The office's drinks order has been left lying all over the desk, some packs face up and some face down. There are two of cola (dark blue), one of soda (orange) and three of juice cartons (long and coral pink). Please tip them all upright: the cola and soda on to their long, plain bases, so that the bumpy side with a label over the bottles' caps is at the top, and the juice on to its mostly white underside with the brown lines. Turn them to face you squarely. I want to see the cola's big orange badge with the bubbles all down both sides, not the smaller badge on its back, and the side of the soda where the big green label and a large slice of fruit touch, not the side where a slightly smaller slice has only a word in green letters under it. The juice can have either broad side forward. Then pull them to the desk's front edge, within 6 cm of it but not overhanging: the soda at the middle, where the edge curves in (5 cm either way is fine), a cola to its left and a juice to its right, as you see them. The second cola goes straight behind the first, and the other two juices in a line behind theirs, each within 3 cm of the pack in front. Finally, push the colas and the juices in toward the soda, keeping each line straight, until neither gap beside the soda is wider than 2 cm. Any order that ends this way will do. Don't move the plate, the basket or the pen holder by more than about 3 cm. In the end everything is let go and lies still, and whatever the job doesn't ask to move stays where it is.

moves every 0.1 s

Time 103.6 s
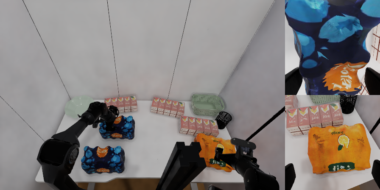C546 R600658314520571568596501471099 L464686369521593530501469595082

L468517454489498505490
L472517457489499505490
L474517459489499504490
L478517463489500504490
L480517465489500504490
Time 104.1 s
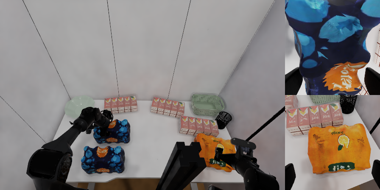C546 R600658314520571568596501471099 L458686362520593531497469595081

L482517467489501504490
L483516468489501504490
L484517469489501504490
L485518469489501504490
L488516474489501504490
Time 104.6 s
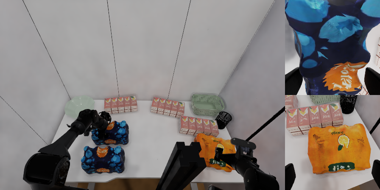C546 R600658314520571568596501471099 L456686360519593532496468595081

L490515478488501504490
L491514479488502504490
L491515478488502504490
L491515477488502504490
L491515476488502504490
